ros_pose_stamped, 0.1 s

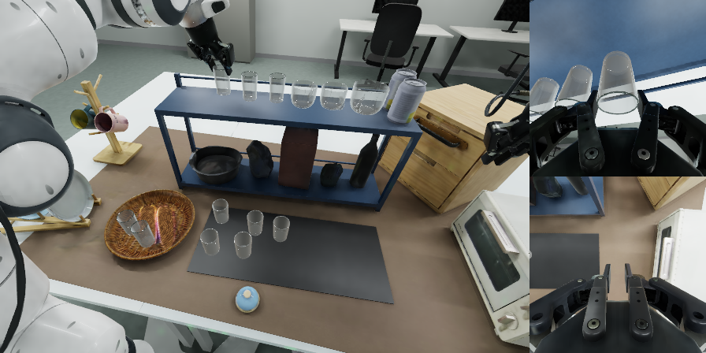R 438 -373 404, 26 2 -97, 5 -100 0, 22. L 682 298 445, 46 -14 -88, 28 96 -1, 52. Camera -36 26 700, 72 13 -68, 19 -98 2
right_pose: {position: {x: 0.4382, y: -0.3728, z: 0.4042}, orientation: {x: -0.991, y: -0.025, z: -0.130, w: 0.005}}
right_gripper: {position: 0.0216}
left_pose: {position: {x: 0.6817, y: 0.2985, z: 0.4448}, orientation: {x: 0.138, y: 0.959, z: -0.039, w: 0.243}}
left_gripper: {position: 0.0519}

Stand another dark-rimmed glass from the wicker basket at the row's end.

right_pose: {position: {x: 0.4382, y: -0.3728, z: 0.4042}, orientation: {x: -0.991, y: -0.024, z: -0.130, w: 0.005}}
right_gripper: {position: 0.0217}
left_pose: {position: {x: 0.6993, y: 0.2895, z: 0.4299}, orientation: {x: 0.138, y: 0.956, z: -0.038, w: 0.256}}
left_gripper: {position: 0.0112}
